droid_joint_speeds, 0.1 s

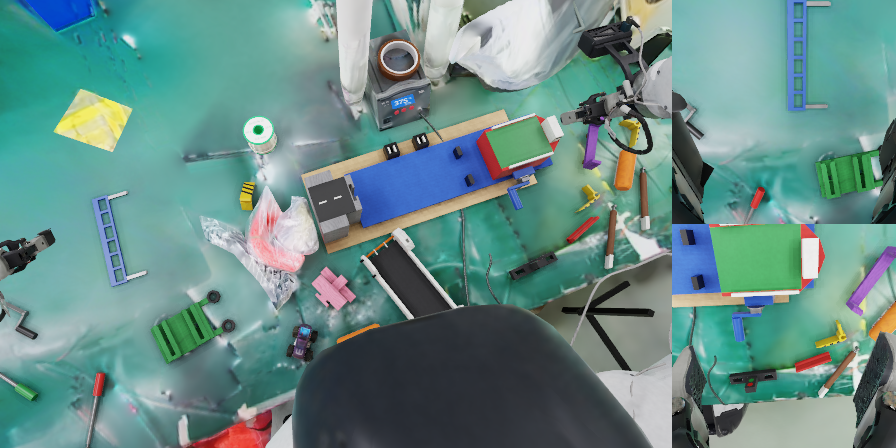R joints -32 -13 54 -88 -12 4 87, 444 -502 283, 30 1 -95, 4 -100 0, 102. L joints 48 3 -51 -101 -7 12 -52, 449 495 296, 53 -1 -85, 6 -100 5, 110. Camera 193 25 1044, 21 -5 -98, -25 -97 0

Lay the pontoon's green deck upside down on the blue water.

[0.03, 0.01, -0.25, -0.33, 0.01, 0.19, 0.06, 0.24, 0.10, 0.47, 0.51, -0.35, -0.52, 0.04, 1.15, 0.14]
